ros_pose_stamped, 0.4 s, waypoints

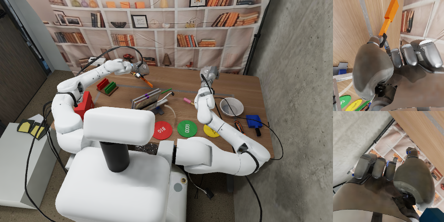R 598 -309 322, 56 -45 -70, -72 15 -68, 40, tips -66 -141 232, -62 -191 232, -31 -148 132, -10 -150 128, 9 -157 121. L 736 144 154, 46 40 -79, 71 -70 7, 4, tips -52 163 212, -54 178 214, -28 156 122, -8 158 118, 12 163 109. Camera -287 -155 1106, 61 7 -79, 11 -99 0
right_pose: {position: {x: 0.5983, y: -0.3089, z: 0.3223}, orientation: {x: -0.534, y: 0.751, z: -0.374, w: 0.106}}
right_gripper: {position: 0.0405}
right_thumb: {thumb_x: -0.0664, thumb_y: -0.1407, thumb_z: 0.2317}
right_index: {index_x: -0.0624, index_y: -0.1908, index_z: 0.2319}
right_middle: {middle_x: -0.0309, middle_y: -0.1479, middle_z: 0.1323}
right_ring: {ring_x: -0.0099, ring_y: -0.1497, ring_z: 0.1284}
right_little: {little_x: 0.0093, little_y: -0.1567, little_z: 0.1209}
left_pose: {position: {x: 0.7357, y: 0.1442, z: 0.1537}, orientation: {x: -0.869, y: -0.377, z: -0.308, w: 0.095}}
left_gripper: {position: 0.0041}
left_thumb: {thumb_x: -0.0522, thumb_y: 0.1632, thumb_z: 0.2122}
left_index: {index_x: -0.0538, index_y: 0.1777, index_z: 0.2144}
left_middle: {middle_x: -0.0284, middle_y: 0.1559, middle_z: 0.1216}
left_ring: {ring_x: -0.0079, ring_y: 0.1584, ring_z: 0.1180}
left_little: {little_x: 0.0122, little_y: 0.1630, little_z: 0.1087}

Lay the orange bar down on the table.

right_pose: {position: {x: 0.5780, y: -0.3770, z: 0.2821}, orientation: {x: -0.448, y: 0.823, z: -0.327, w: 0.126}}
right_gripper: {position: 0.0427}
right_thumb: {thumb_x: -0.0663, thumb_y: -0.1410, thumb_z: 0.2317}
right_index: {index_x: -0.0622, index_y: -0.1904, index_z: 0.2318}
left_pose: {position: {x: 0.7641, y: 0.1671, z: 0.0779}, orientation: {x: -0.818, y: -0.454, z: -0.332, w: 0.120}}
left_gripper: {position: 0.0000}
left_index: {index_x: -0.0539, index_y: 0.1780, index_z: 0.2145}
